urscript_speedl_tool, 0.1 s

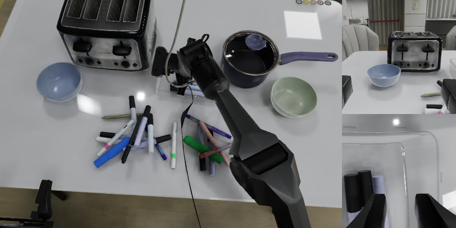R 32 625 433, -10 89 44, 20 -42 89, 26. L -296 499 79, 5 -4 100, 100 5 -5, 88. Camera 692, 0 91 42, 100 0 0

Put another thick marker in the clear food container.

speedl(in_tool([0.000, 0.000, 0.000, 0.00, 0.00, 0.00]), a=5) # right
rq_move(177) # right
speedl(in_tool([0.000, 0.000, 0.000, 0.00, 0.00, 0.00]), a=5) # left
rq_move(0) # left
